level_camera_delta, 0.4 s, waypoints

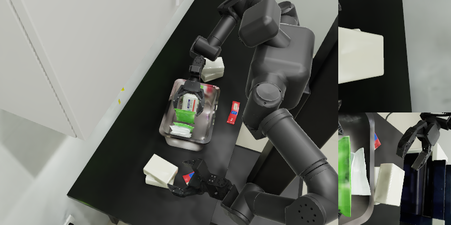R 76 1015 744, -23 42 -88, -97 0 25, 93. L 21 1051 479, -75 47 48, 54 0 84, 108. Camera 1167, 1 80 60, 100 -1 0

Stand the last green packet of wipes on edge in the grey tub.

R499507496500500500474 L497509502500500500499
